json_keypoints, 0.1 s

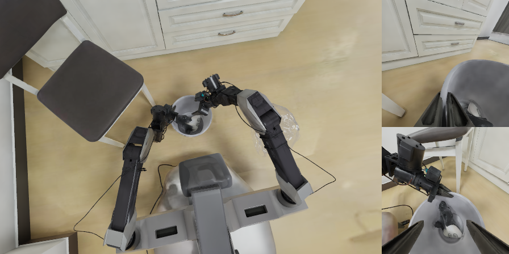R 449 -65 376, 12 60 -79, 89 -42 -18, 70. L 506 41 271, 61 -51 -61, -56 -82 11, 8. Camera 181 26 1388, 17 -4 -98, -24 -97 0
{"right": {"points": [434.4, -136.8, 470.6, 409.3, -45.8, 383.9, 489.4, -84.0, 367.5]}, "left": {"points": [432.4, 101.2, 344.1, 497.8, 29.2, 272.5, 513.5, 51.9, 269.4]}}

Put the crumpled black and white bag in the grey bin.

{"right": {"points": [435.5, -189.4, 529.1, 419.3, -94.0, 444.7, 497.0, -139.0, 428.3]}, "left": {"points": [432.2, 110.6, 391.5, 503.1, 45.6, 319.2, 513.7, 62.4, 317.2]}}
